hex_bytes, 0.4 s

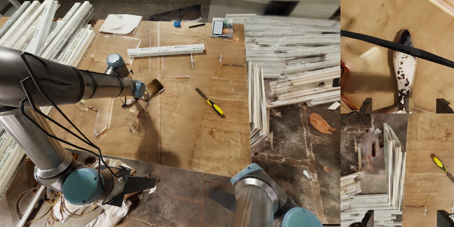R 454 342 227, 7 88 46, -99 0 16, 87. L -303 803 521, 0 100 0, -57 0 82, 87. Camera 859, -7 90 42, 100 8 0

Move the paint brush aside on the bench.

80080080080080080000E7F480689B7F58117FE2BD
